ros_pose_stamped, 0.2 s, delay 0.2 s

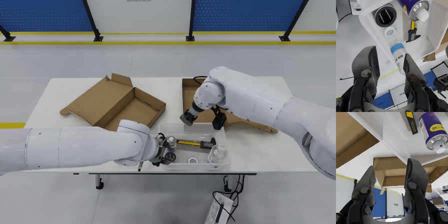R 556 -52 159, 15 25 -96, -83 56 2, 47. L 395 39 168, 26 -34 -90, 90 -26 36, 39. Camera 148 23 780, 58 2 -82, 1 -100 -1
right_pose: {position: {x: 0.5564, y: -0.0521, z: 0.1591}, orientation: {x: -0.462, y: 0.875, z: 0.078, w: 0.126}}
right_gripper: {position: 0.0474}
left_pose: {position: {x: 0.3947, y: 0.0392, z: 0.1679}, orientation: {x: 0.795, y: 0.566, z: 0.006, w: 0.220}}
left_gripper: {position: 0.0388}

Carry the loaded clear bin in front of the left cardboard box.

right_pose: {position: {x: 0.5600, y: -0.0234, z: 0.1513}, orientation: {x: -0.547, y: 0.825, z: 0.057, w: 0.134}}
right_gripper: {position: 0.0464}
left_pose: {position: {x: 0.3768, y: -0.0144, z: 0.1537}, orientation: {x: 0.733, y: 0.646, z: 0.033, w: 0.212}}
left_gripper: {position: 0.0377}
